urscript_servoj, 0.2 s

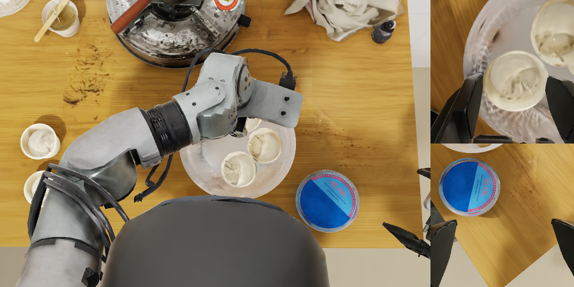R joints 30 -53 -24 -18 20 6 64, 148 -245 128, 37 56 -74, 83 -56 0, 82. L joints -71 14 -68 25 7 46 -64, 275 -25 47, -4 -21 -98, -97 22 0, 53. Camera 105 13 774, 17 1 -99, 4 -100 0
servoj([0.5149, -0.9317, -0.4190, -0.3143, 0.3496, 0.1077, 1.1095]) # right
rq_move(1) # right
servoj([-1.2382, 0.2415, -1.1907, 0.4392, 0.1245, 0.8035, -1.1139]) # left
rq_move(91) # left

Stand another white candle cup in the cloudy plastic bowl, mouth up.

rq_move(0) # right
servoj([-1.2307, 0.2389, -1.1953, 0.4551, 0.1235, 0.7842, -1.1123]) # left
rq_move(109) # left
